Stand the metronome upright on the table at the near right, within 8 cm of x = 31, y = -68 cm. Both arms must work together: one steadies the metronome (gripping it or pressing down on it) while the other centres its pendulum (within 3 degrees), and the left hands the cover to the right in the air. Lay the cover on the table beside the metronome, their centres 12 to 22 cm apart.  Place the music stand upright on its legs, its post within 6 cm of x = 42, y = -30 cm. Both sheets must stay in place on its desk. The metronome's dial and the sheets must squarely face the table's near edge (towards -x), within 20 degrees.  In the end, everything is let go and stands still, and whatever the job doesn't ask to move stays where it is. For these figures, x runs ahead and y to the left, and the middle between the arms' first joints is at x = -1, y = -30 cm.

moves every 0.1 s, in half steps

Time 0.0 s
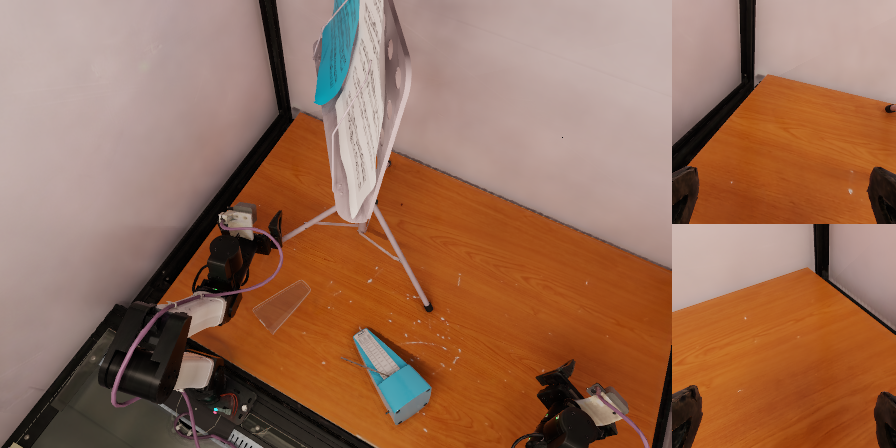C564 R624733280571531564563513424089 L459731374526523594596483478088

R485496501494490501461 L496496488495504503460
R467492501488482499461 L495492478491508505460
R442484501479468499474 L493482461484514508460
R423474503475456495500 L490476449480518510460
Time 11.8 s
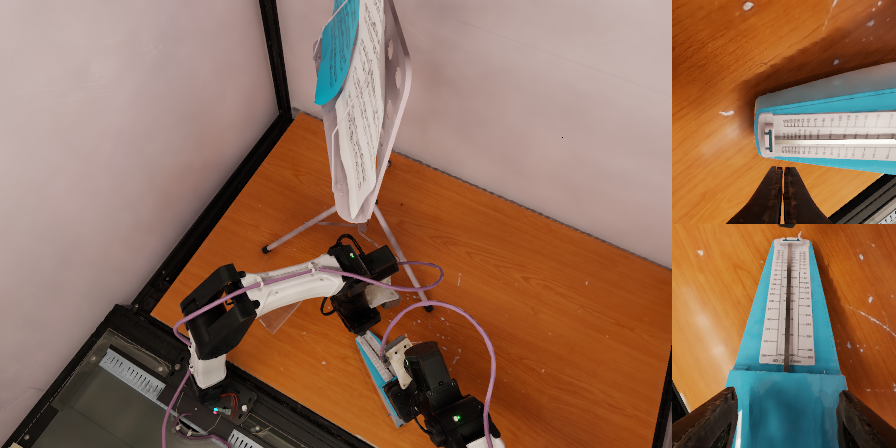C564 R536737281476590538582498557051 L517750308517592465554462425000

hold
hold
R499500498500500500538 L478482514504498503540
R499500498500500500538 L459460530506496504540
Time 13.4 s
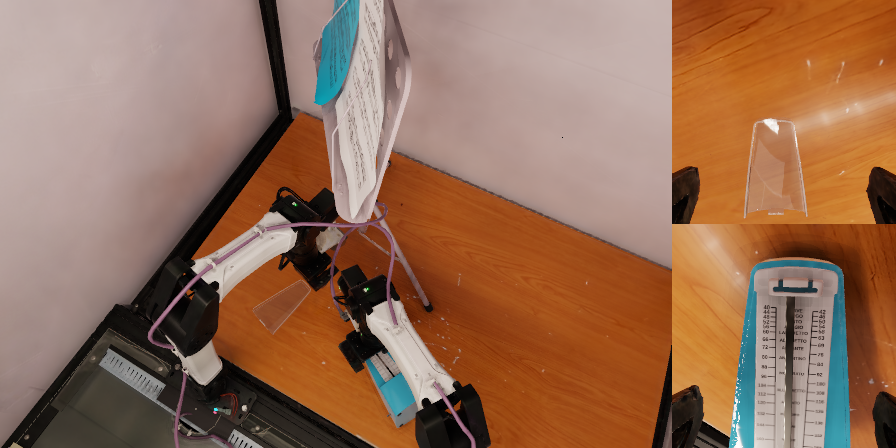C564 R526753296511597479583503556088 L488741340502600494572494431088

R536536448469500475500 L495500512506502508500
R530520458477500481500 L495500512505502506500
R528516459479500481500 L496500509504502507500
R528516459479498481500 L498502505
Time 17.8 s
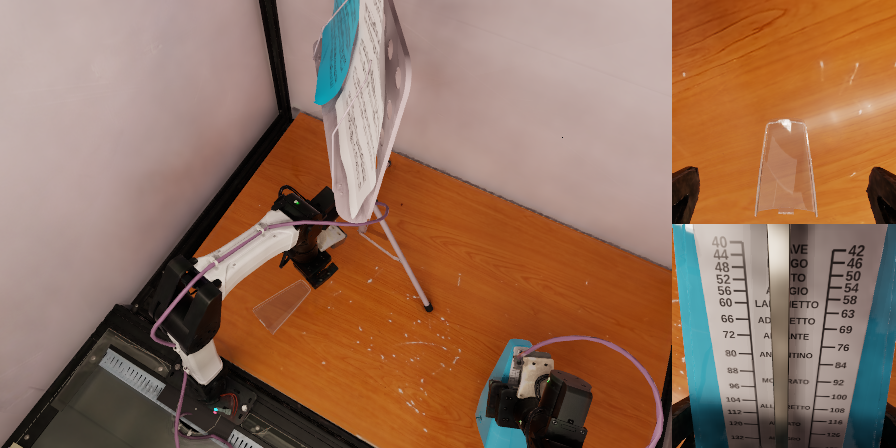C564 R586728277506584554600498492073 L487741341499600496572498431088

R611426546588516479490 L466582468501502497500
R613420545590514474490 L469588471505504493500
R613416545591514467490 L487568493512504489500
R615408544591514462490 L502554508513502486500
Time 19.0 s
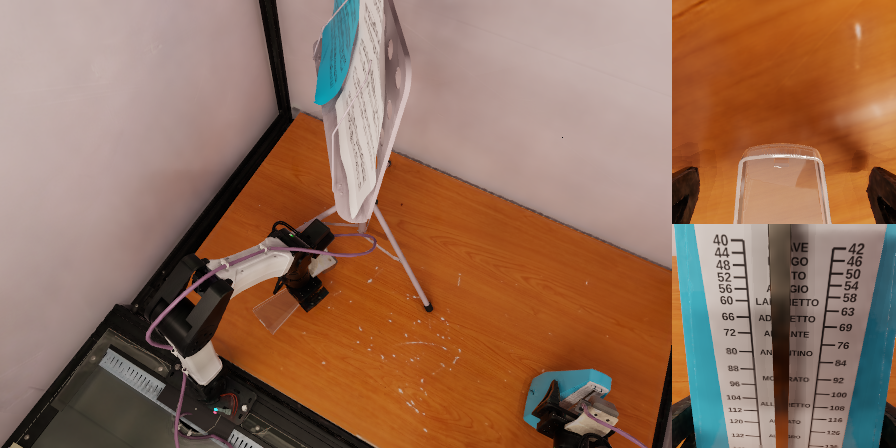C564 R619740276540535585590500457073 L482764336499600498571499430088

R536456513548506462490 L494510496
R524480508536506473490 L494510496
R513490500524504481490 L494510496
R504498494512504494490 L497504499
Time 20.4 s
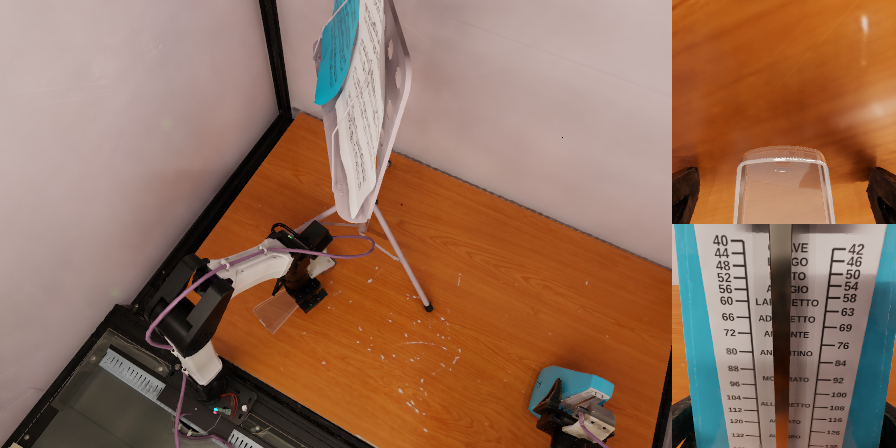C564 R623741277545517587589499454073 L481765336500600498571498429088

hold
hold
hold
R500500500499498498517 L499500498500498500460
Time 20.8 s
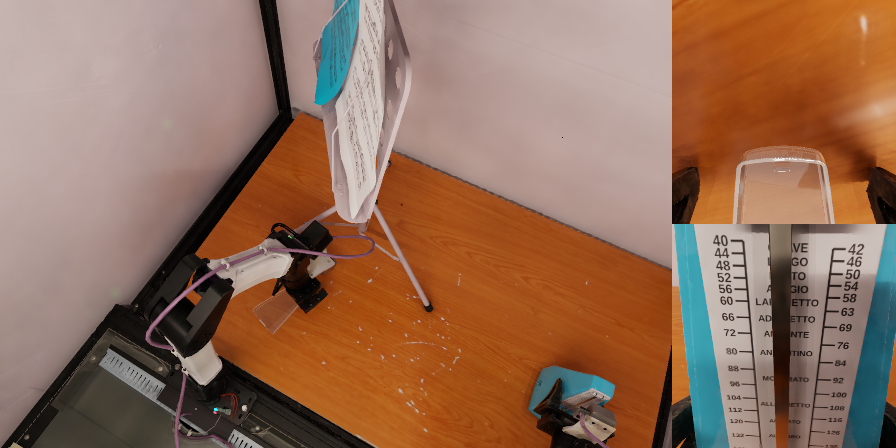C564 R623741277546517587589499454073 L481765336500600498571498429081

R501500502499498498517 L499500498500498500460
R501500502499498498516 L499500498500498500460
R497498504 L500500500500500500460
R497496504 L499500498500500500460
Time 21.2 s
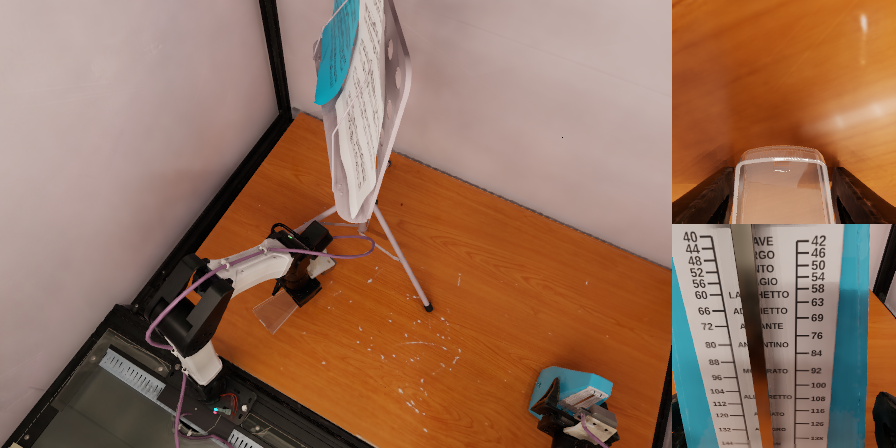C564 R623742277546518587588499453088 L481765336500600497571498429049

R497496504 L500500500500500500460
R499496503 L500500500500500500460
R495490498497498499500 L500470500
R495484494496498500500 L500440500
R490476485490498503500 L513404491504490500490
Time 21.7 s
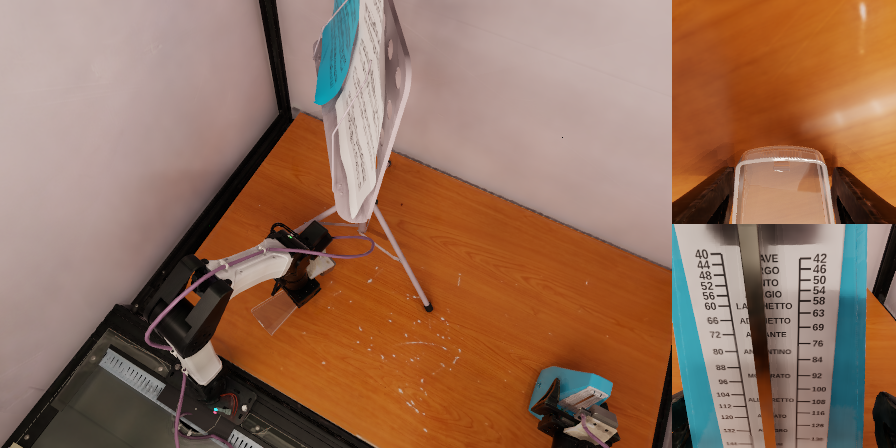C564 R623740276546517587588499453088 L481763335499600496571498430049

R485474480485498506500 L529370487509480500490
R485482476479498511500 L550380470514464502490
R485488474474498515500 L558406450516450505490
R482494473470498520500 L556434438514440511490
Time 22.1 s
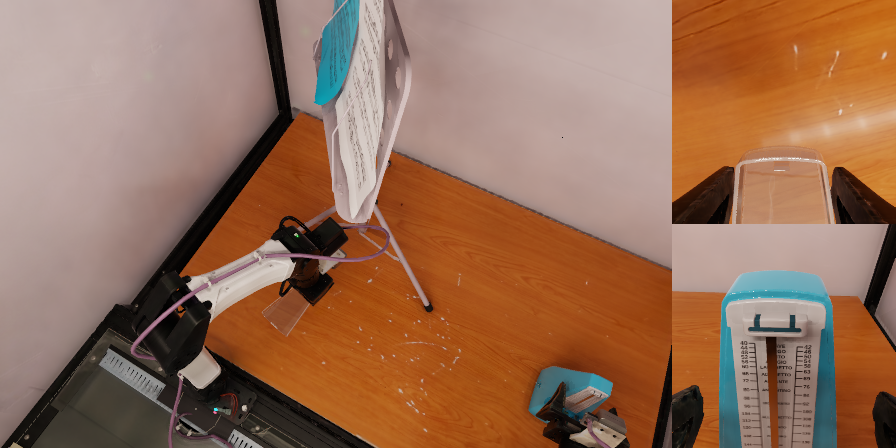C564 R622732273547519586588496453088 L490748330501600502579500438049

R474498471467496524500 L550444440518430513490
R459498472464492525500 L554440452522424509490
R447498471461488525500 L559444456526422507490
R416498480456478525500 L558454455527420504490
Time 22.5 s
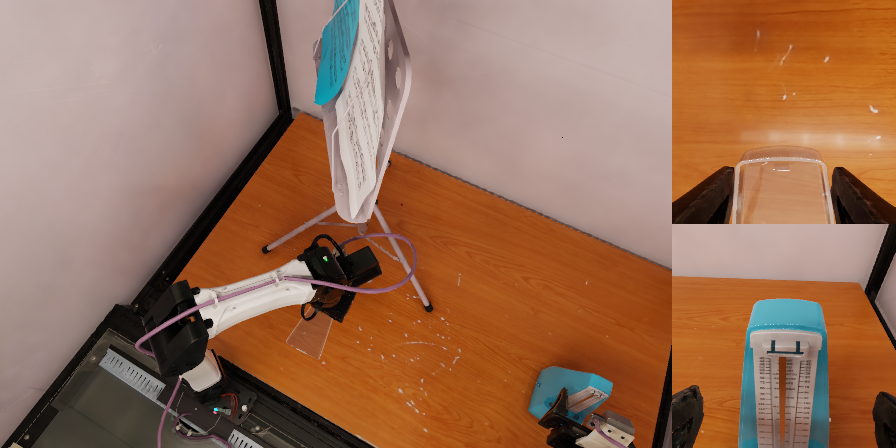C564 R618725269544531584589495455088 L500740321497599510593506463049

R386498489452468525500 L557458453530420501490
R352496500447458525500 L557460453531422495490
R335496499444454522500 L556460456535424489490
R332506492451458518500 L552464465535430489490
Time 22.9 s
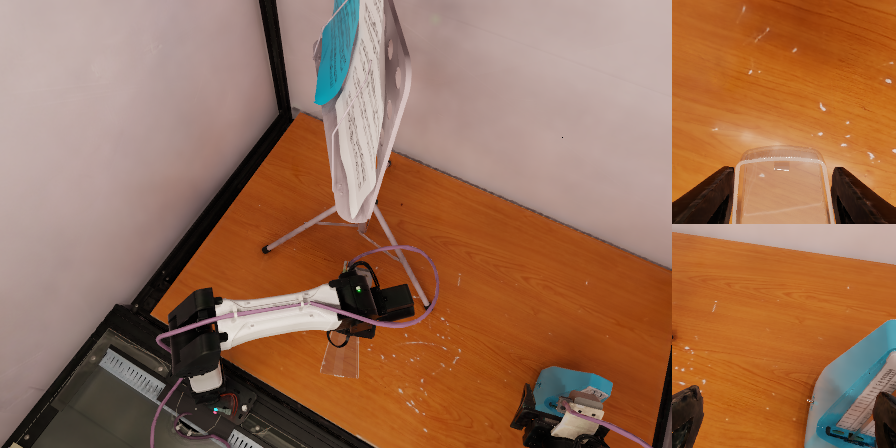C564 R600719273524546585597496475088 L509736312496598518599506490049

R336514483458464515500 L546468472533436490490
R350528476471474510500 L534472483529446492490
R365524477484482508500 L525474492526456493490
R386520484500492504500 L510478502521470496490
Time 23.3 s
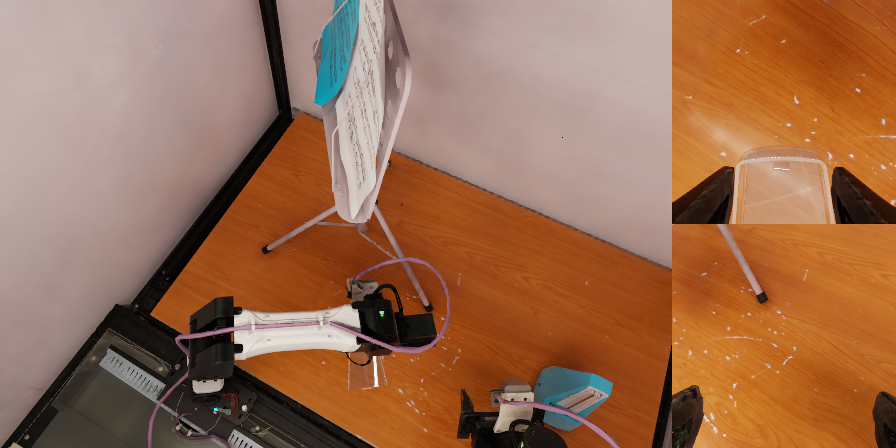C564 R569720273496558582600498506088 L517733306495596527599500517049

R400526488508500503500 L502482508517480498490
R402538494513502503500 L498486510514490502490
R403530503521506502500 L498488510513494503490
R395518514531506504500 L500488509511498503490
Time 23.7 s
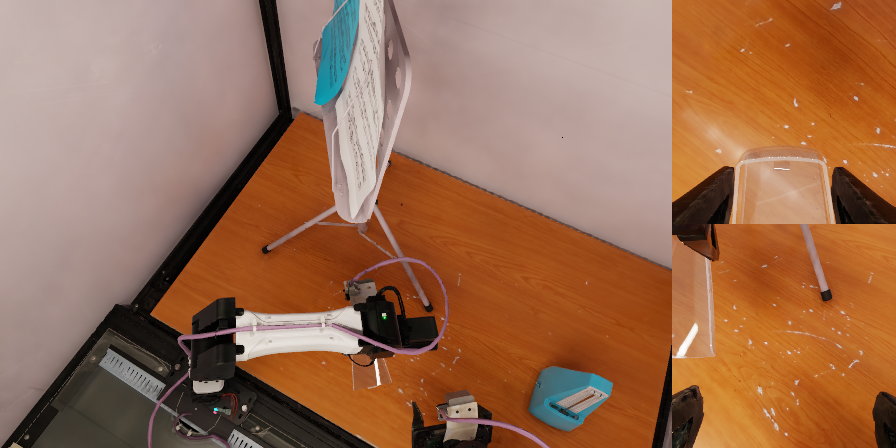C564 R548726270485554583598498520088 L516732307495596529597499523049

R385516521535506507500 L502488508511498503490
R385512525539504509500 L501490506508500503490
R387504529539504511500 L502494504505500502490
R416494550537508515500 L499496503
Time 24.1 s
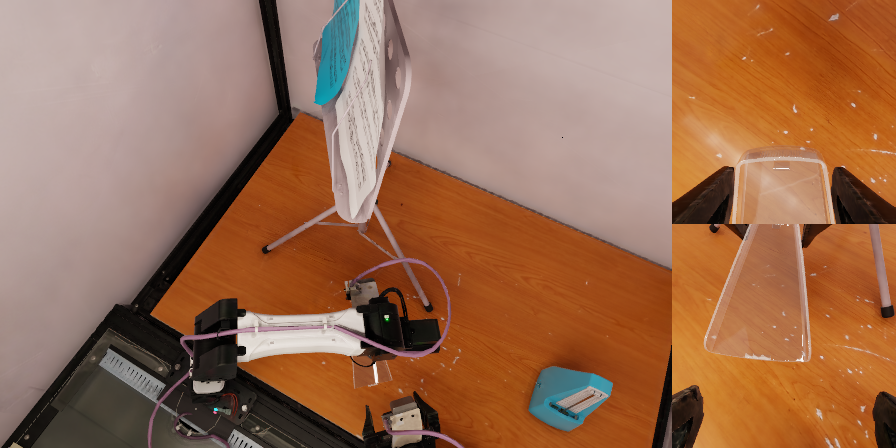C564 R528735271479546586596492528088 L517731307493594532597499523049

R437488570531510516500
R467482575524512517500
R482482570519510515500
R488474547515504512500
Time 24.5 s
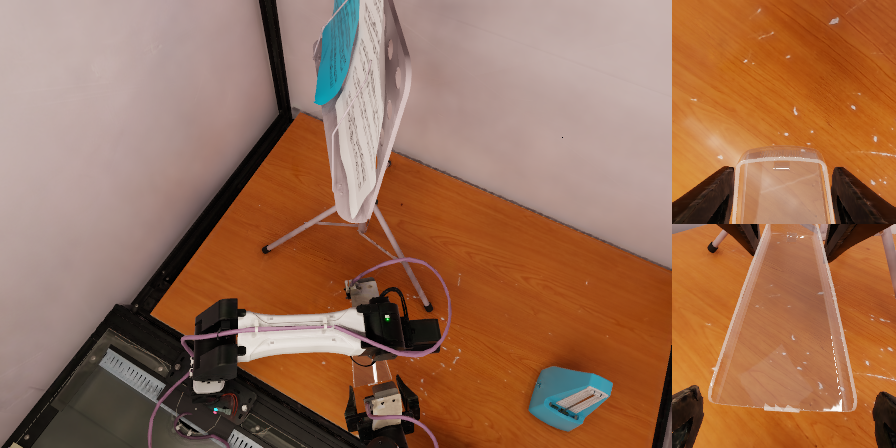C564 R523738280482539590597494522088 L517731308493594533597499523049

R487470527512500510500
R488470513510498506500
R491476509506498504500
R495482507
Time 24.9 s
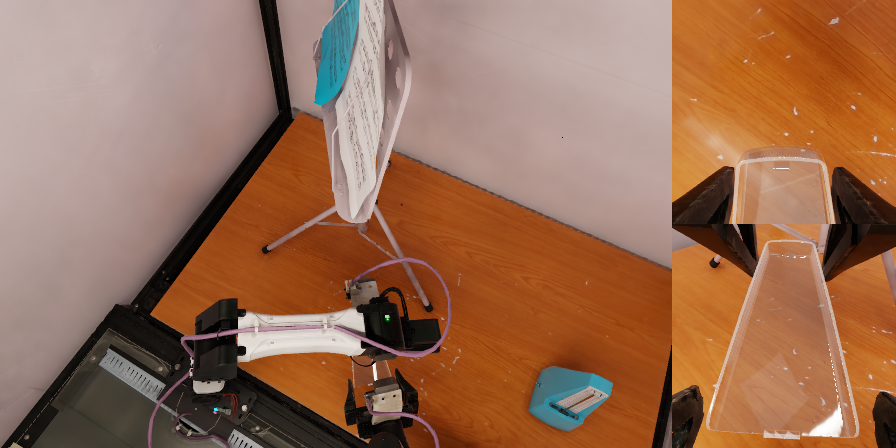C564 R522737282481536591597496522088 L517731308493594533597499523049

R494484505
R496486505
R496486505
R497490504
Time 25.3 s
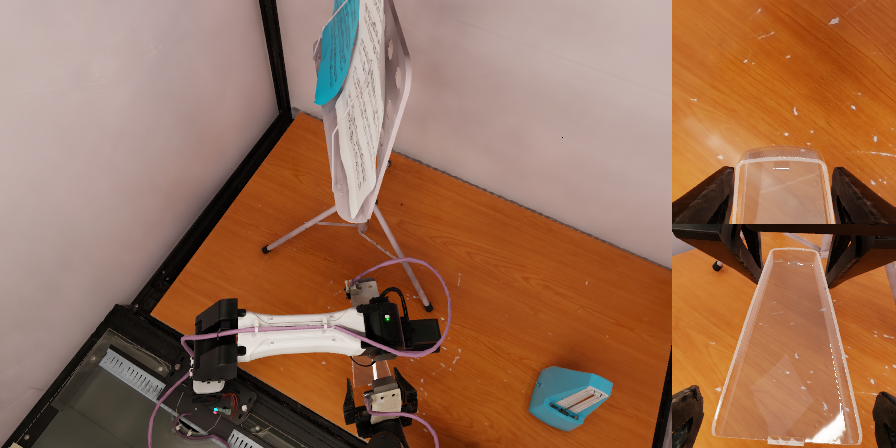C564 R521736282480535591597496523088 L517731308493594533597499523049

R499494503
hold
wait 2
R497506517
R494512537
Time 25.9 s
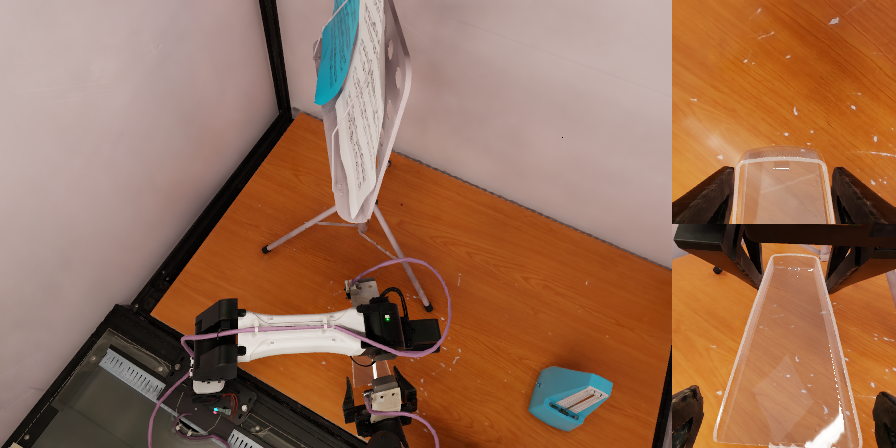C564 R521735284480535592597496523088 L517731308493594533597499523049

R492518545
R487520545
R486510525
R488500513
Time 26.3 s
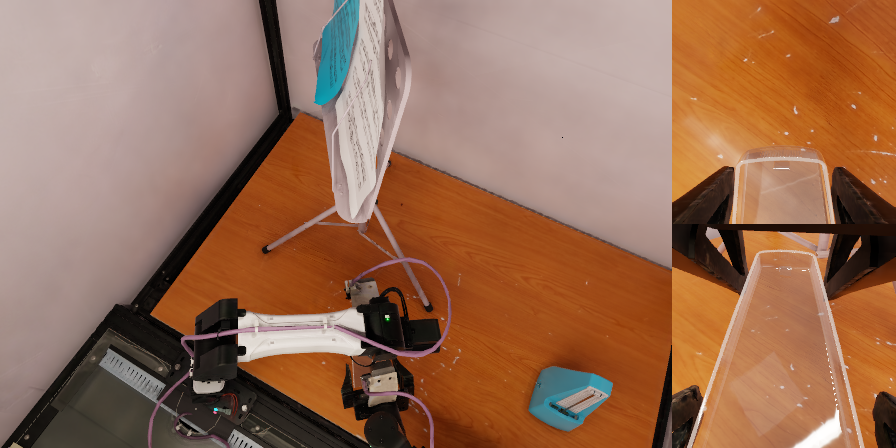C564 R521738289482536591598495522088 L517731308493594533597499523049

R491496505
R494500501
R497502499
R497504499
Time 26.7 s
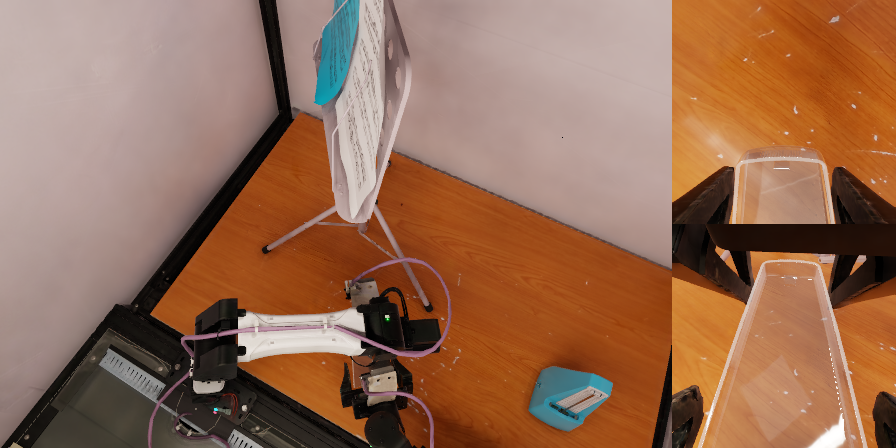C564 R520737290480534592597496523088 L517731308493594533597499523049

R498504501
R498506501
R500506500
R500504500
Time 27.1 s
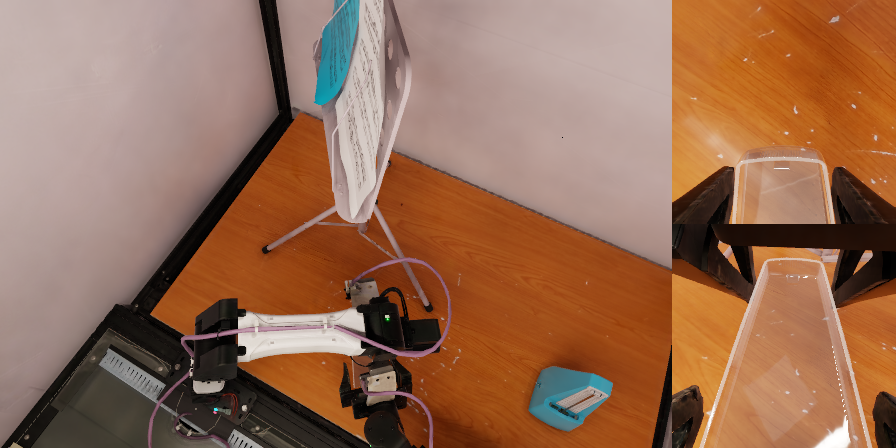C564 R520737290480535592597496523088 L517731308493594533597499523049

hold
hold
R502502499500502500460
R502502499500502500460
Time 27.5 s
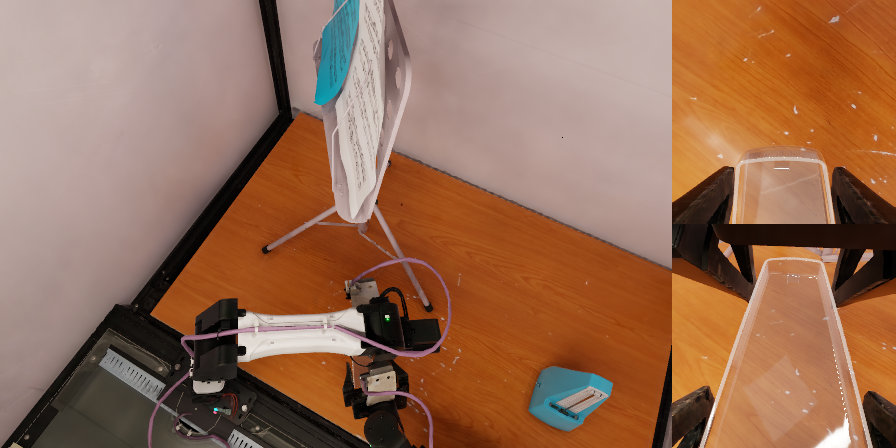C564 R520737290480535592597496523075 L517731308493594533597499523049

R502500499500502500460
R503500501500502500460
R503502501500502500460
R503502501500502500460
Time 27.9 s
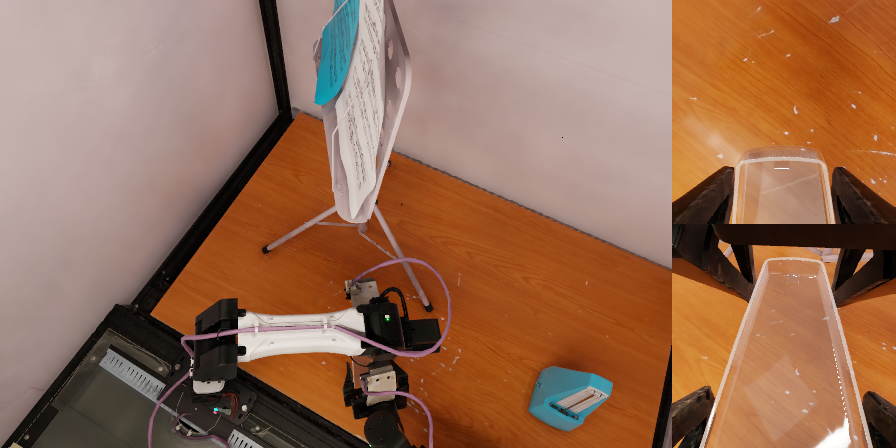C564 R519738290480535592597496523075 L517731308493594533597499523049

hold
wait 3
L500500500500500500522
L500500500500500500522
L500500500500500500521
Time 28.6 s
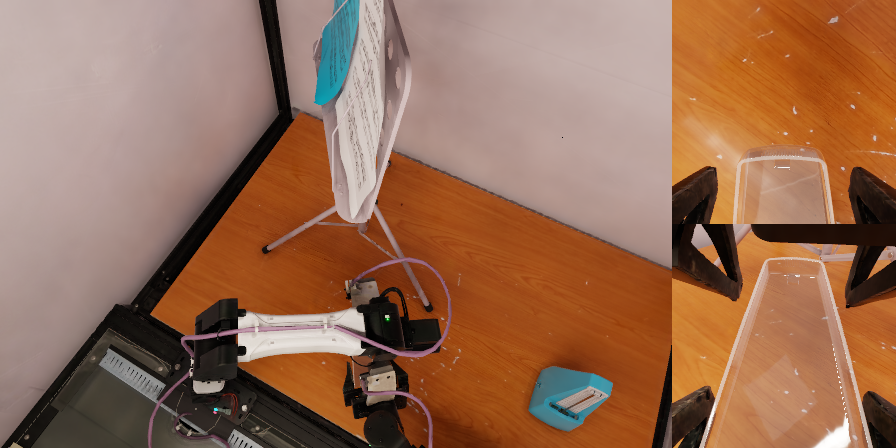C564 R520738290480535592597496523075 L517731308493594533597499523069

hold
hold
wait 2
R510504472 L496470509
R522510446498502501490 L494440519
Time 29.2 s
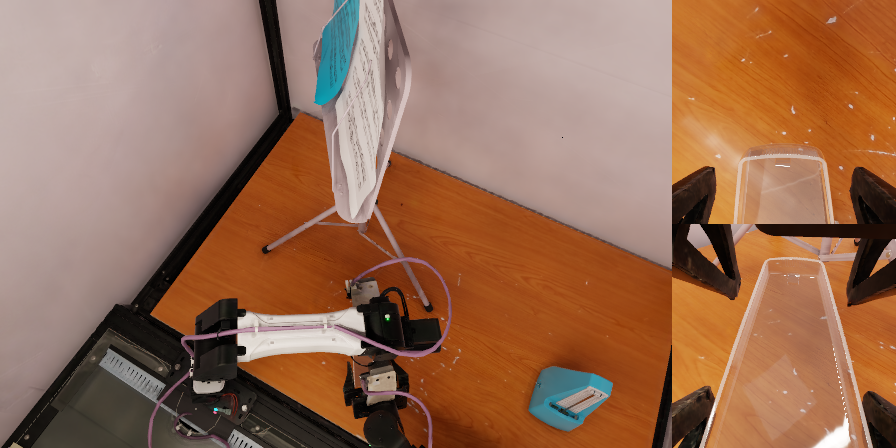C564 R520738290481535592598496522075 L518729308495594533597497523070

R572518443491512500490 L485418541517512498500
R614526451482522500490 L466416560530524498500
R653536469475534499490 L448436574547536500500
R671552475467538497490 L444438583560542494500
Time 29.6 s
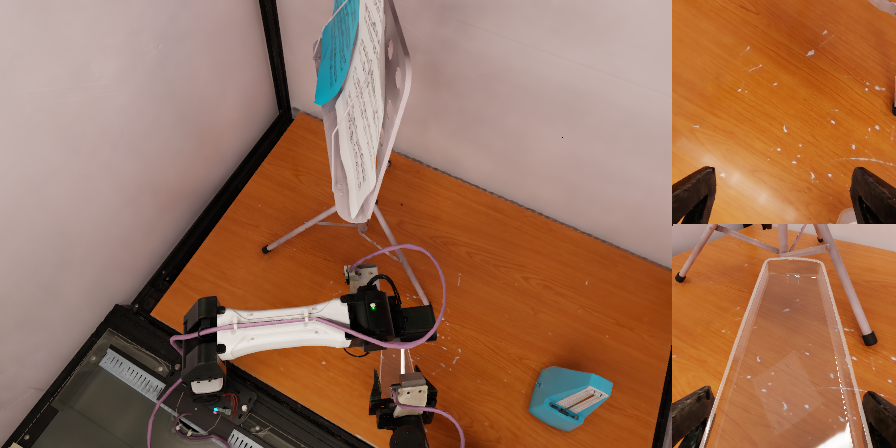C564 R536735285492535593600501508075 L515720313501591542599493513070

R668570468459534494490 L453442589568548488500
R661578463454530494490 L469444592571548484500
R653582460453526497490 L483446594572548483500
R645584459453522500490 L491442592571546481500
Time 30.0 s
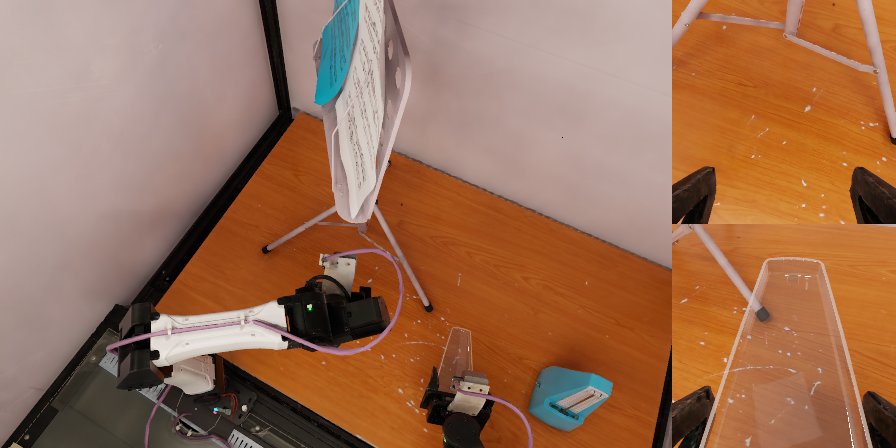C564 R565739283516547587598501481075 L506715323519576562598487487070

R614602464455516500490 L497440587571546481500
R585616472459510503490 L497436582570544480500
R541620483468500503490 L498432580572546479500
R518610491478494505490 L499428577572548479500
